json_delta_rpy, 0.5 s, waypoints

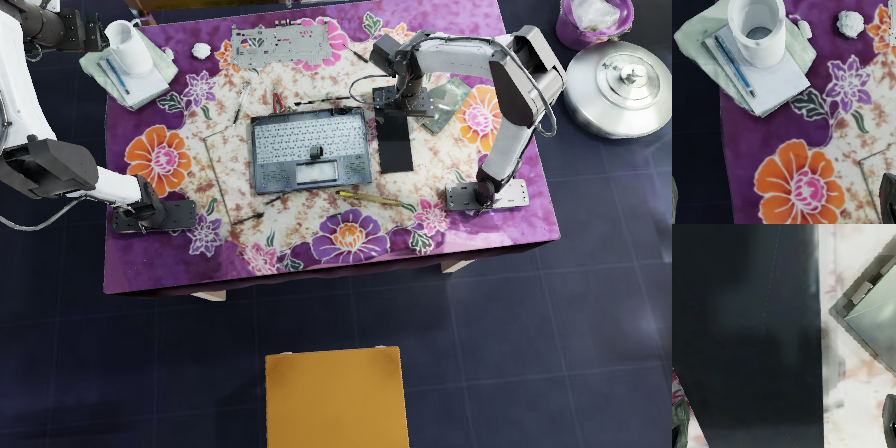R 213 -217 44, -4 -2 -100, -9 -100 2, 97. L 272 449 311, 44 -1 -90, -3 -100 0, 98. Camera -312 -16 987, 26 -2 -96, -7 -100 0

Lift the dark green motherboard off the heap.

{"right": {"position": {"x": 47.3, "y": -110.9, "z": 13.9}, "rotation": {"roll": 0.7, "pitch": -1.9, "yaw": -36.7}, "grip": 1.00}, "left": {"position": {"x": 0.1, "y": 0.0, "z": 0.1}}}
